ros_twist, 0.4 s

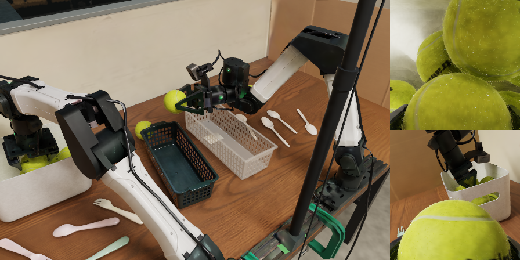R 399 39 215, 28 96 1, 93 -26 -25, 65. L 528 410 104, 29 10 -95, -6 -99 -12, 65. Camera -193 437 655, 63 -49 -60, -61 -79 1

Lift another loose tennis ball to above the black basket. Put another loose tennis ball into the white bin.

right_twist: {linear: {x: 0.000, y: 0.000, z: 0.000}, angular: {x: 0.00, y: 0.00, z: 0.00}}
right_gripper: {position: 0.023}
left_twist: {linear: {x: -0.001, y: -0.003, z: -0.004}, angular: {x: -0.02, y: -0.01, z: 0.00}}
left_gripper: {position: 0.077}
